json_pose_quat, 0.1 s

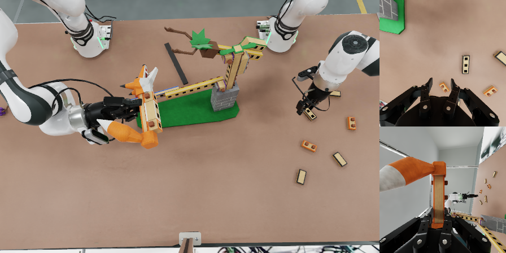R 567 -124 426, -5 96 27, 6 27 -96, 31. L 475 516 149, 16 0 -99, -42 90 -7, 55. Camera 867 30 1046, -34 -1 -94, 2 100 -2
{"right": {"position": [0.567, -0.124, 0.426], "rotation": [0.796, -0.604, -0.037, -0.008], "gripper": 0.031}, "left": {"position": [0.475, 0.516, 0.149], "rotation": [0.079, -0.220, 0.972, -0.016], "gripper": 0.055}}

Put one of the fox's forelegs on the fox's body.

{"right": {"position": [0.568, -0.124, 0.425], "rotation": [0.797, -0.603, -0.037, -0.008], "gripper": 0.000}, "left": {"position": [0.468, 0.533, 0.141], "rotation": [0.059, -0.209, 0.976, -0.018]}}
